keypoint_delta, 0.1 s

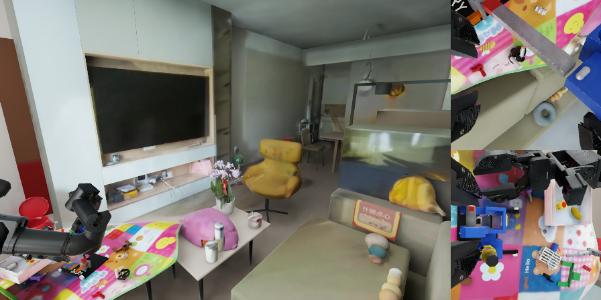R -824 726 1048, -49 86 16, 31 0 95, 41. L -877 867 963, 95 32 -6, 18 -66 -73, 44. Camera 1021, 0 24 97, 100 0 0

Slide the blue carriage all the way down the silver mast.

R501503500513500538488499461 L500500500501497497499503503
